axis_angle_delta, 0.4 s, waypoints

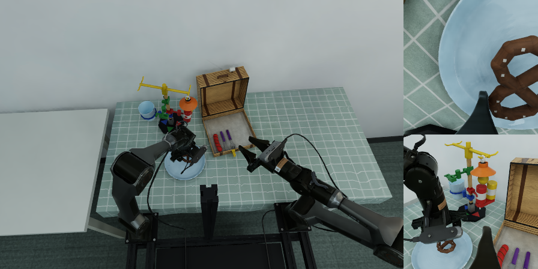R 205 -114 260, 75 64 -14, 64 -76 -7, 47. L 287 121 54, 14 8 -99, -74 67 -5, 55. Camera -155 49 981, 50 -1 -87, -7 -100 -2

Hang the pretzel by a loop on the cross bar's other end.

right position: 0.0 0.0 0.0; rotation: -0.41 -0.24 0.88 0.1; gripper: 4.8
left position: 1.2 0.8 5.0; rotation: -0.61 -0.31 0.73 30.4; gripper: 1.5
